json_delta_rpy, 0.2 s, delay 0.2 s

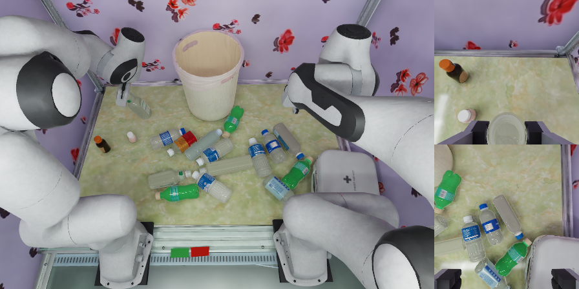R 333 -317 319, 2 0 -100, -3 -100 0, 78. L 523 343 206, 1 41 -91, 100 -1 0, 29. Camera -127 -27 938, 48 1 -87, -1 -100 -2

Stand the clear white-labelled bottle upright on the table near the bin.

{"left": {"position": {"x": 16.1, "y": 3.6, "z": -16.7}, "rotation": {"roll": 4.7, "pitch": 0.0, "yaw": -0.1}, "grip": 0.33}}
